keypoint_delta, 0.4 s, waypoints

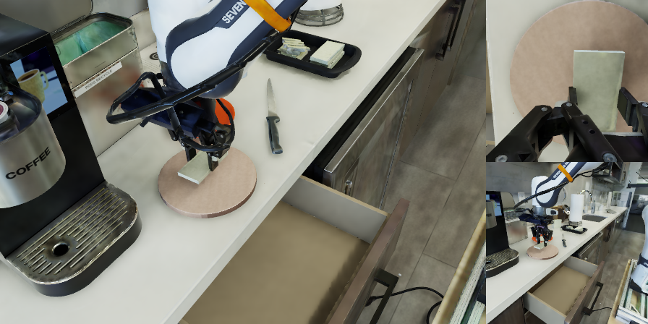R -100 539 586, 0 100 -3, -85 2 52, 46. Camera 790, -3 68 73, 100 5 0

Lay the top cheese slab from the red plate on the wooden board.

R505518493466502528536500489
